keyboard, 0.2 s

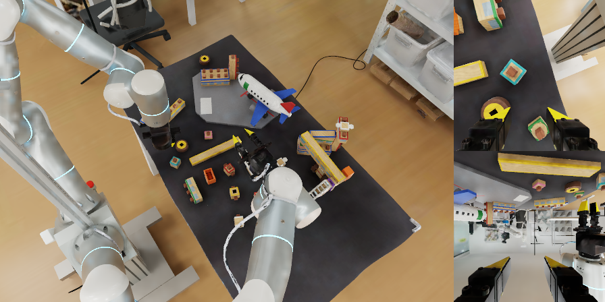R 50 1064 682, -56 0 83, -83 0 -56, 45. L -239 1191 720, 0 100 1, -98 0 -19, 45. Camera 1260, 0 87 50, 100 0 0

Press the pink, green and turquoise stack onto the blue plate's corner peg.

R> z2 L> d17 r4 s25 e19
